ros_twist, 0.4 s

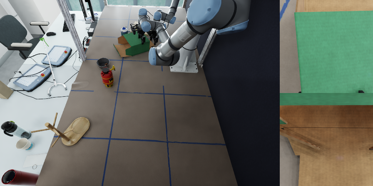R 284 -310 4, 7 4 -100, 47 -88 0, 87. L 417 -169 118, 4 -13 -99, 39 -91 13, 88. Camera 397 1103 1008, 1 -57 -82, -100 -3 1

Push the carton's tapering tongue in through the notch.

right_twist: {linear: {x: 0.022, y: 0.011, z: 0.063}, angular: {x: 0.00, y: 0.00, z: 0.00}}
right_gripper: {position: 0.088}
left_twist: {linear: {x: 0.001, y: -0.001, z: 0.001}, angular: {x: 0.00, y: 0.00, z: 0.00}}
left_gripper: {position: 0.088}
